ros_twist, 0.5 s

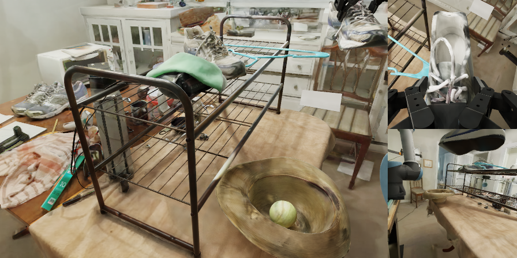R 316 -386 448, 17 -53 -83, -85 -51 15, 68. Camera 279 522 553, 47 -73 -50, -85 -52 -3

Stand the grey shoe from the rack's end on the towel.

twist: {linear: {x: -0.181, y: 0.109, z: -0.064}, angular: {x: -0.25, y: -0.13, z: -0.70}}
gripper: {position: 0.028}
